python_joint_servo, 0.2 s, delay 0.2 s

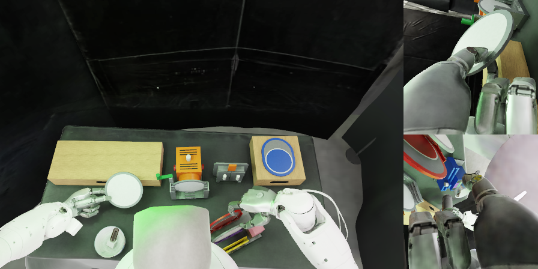R joints -18 -73 110 130 -109 36 32, 262 -176 251, -25 33 -91, -79 -61 -1, 32, tips -49 -74 198, -46 -114 198, -26 -78 97, -6 -80 91, 13 -87 80. L joints 118 -82 -72 99 -8 15 15, 350 286 149, 11 -99 -9, 54 14 -83, 4, tips -39 90 189, -40 101 189, -25 78 97, -4 81 92, 15 85 82. Camera 48 -43 1220, 48 0 -88, 4 -100 2
right.servo_j([-0.307, -1.274, 1.924, 2.274, -1.903, 0.631, 0.557])
right.gripper.move(0.032)
right.move_thumb(-0.049, -0.074, 0.198)
right.move_index(-0.046, -0.114, 0.198)
right.move_middle(-0.026, -0.078, 0.097)
right.move_ring(-0.006, -0.080, 0.091)
right.move_little(0.013, -0.087, 0.080)
left.servo_j([2.062, -1.429, -1.252, 1.732, -0.141, 0.264, 0.260])
left.gripper.move(0.004)
left.move_thumb(-0.039, 0.090, 0.189)
left.move_index(-0.040, 0.101, 0.189)
left.move_middle(-0.025, 0.078, 0.097)
left.move_ring(-0.004, 0.081, 0.092)
left.move_little(0.015, 0.085, 0.082)

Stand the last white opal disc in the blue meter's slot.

right.gripper.move(0.033)
right.move_thumb(-0.048, -0.075, 0.198)
left.servo_j([2.036, -1.390, -1.141, 1.822, -0.480, 0.178, 0.301])
left.gripper.move(0.000)
left.move_thumb(-0.039, 0.089, 0.189)
